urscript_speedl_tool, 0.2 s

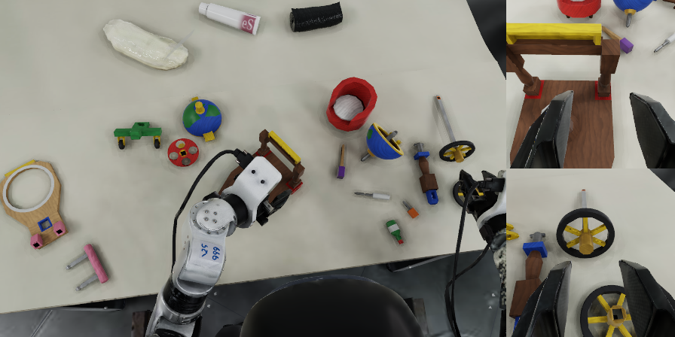R 403 627 238, 4 40 92, 100 2 -5, 35. L 43 588 210, 63 51 58, 67 1 -74, 42. Camera 686, 0 93 37, 100 0 0

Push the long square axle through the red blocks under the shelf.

speedl(in_tool([-0.019, 0.000, 0.052, 0.06, 0.08, -0.03]), a=5) # right
rq_move(148) # right
speedl(in_tool([-0.040, -0.066, -0.062, 0.01, -0.24, -0.02]), a=5) # left
rq_move(118) # left
